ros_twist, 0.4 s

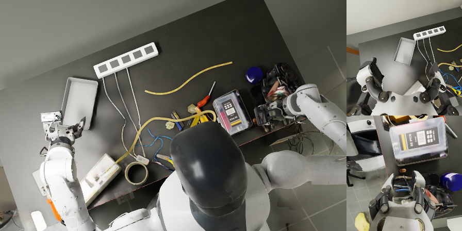R 212 -349 79, 12 56 -82, 98 -19 1, 46. L 453 346 282, 76 -22 -61, -27 -96 1, 121. Camera 48 104 1800, 18 -7 -98, -39 -92 0

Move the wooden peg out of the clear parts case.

right_twist: {linear: {x: -0.004, y: -0.001, z: -0.005}, angular: {x: -0.02, y: 0.00, z: 0.02}}
right_gripper: {position: 0.045}
left_twist: {linear: {x: 0.000, y: 0.000, z: 0.000}, angular: {x: 0.00, y: 0.00, z: 0.00}}
left_gripper: {position: 0.121}
